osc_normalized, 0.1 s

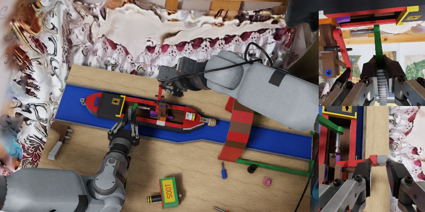R 626 64 281, 33 47 -82, 94 -17 29, 22. L 540 153 249, 92 -15 -36, 16 99 1, 10. Camera 106 59 1290, 40 1 -92, 3 -100 0

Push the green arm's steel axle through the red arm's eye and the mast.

[0.001, 0.000, -0.002, 0.000, 0.000, 0.000, 1.00, -0.004, -0.013, 0.002, 0.000, 0.000, 0.000, 1.00]
